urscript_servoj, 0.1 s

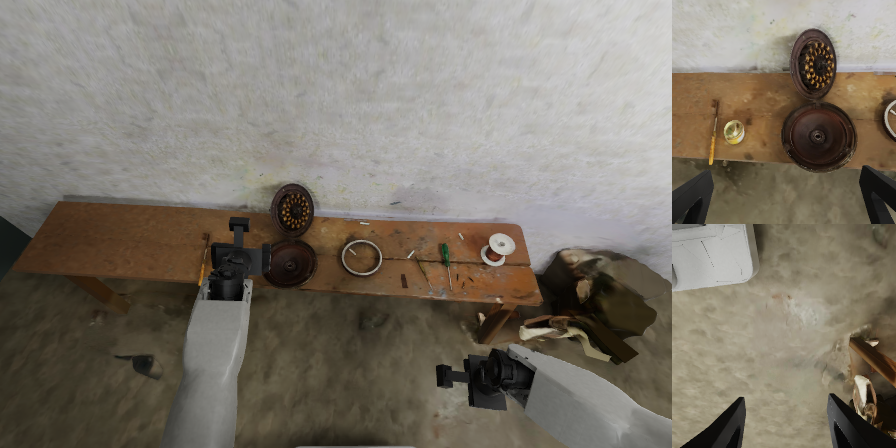R joints 2 -54 48 106 26 -46 51, 288 -254 334, 0 1 -100, 99 -12 0, 50. L joints -6 8 1 -97 0 39 0, 595 294 462, 78 9 -62, 1 -99 -13, 89. Torso joints -65. Base. Camera 162 59 1192, 57 0 -82, 0 -100 -1
servoj([0.0376, -0.9356, 0.8387, 1.8570, 0.4564, -0.8014, 0.8974]) # right
rq_move(113) # right
servoj([-0.1034, 0.1346, 0.0185, -1.6860, 0.0066, 0.6861, -0.0053]) # left
rq_move(3) # left
set_torso([-0.065])
set_base([0.000, 0.000, 0.0000])

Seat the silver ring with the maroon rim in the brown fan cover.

rq_move(114) # right
set_base([0.010, 0.002, 0.0052])
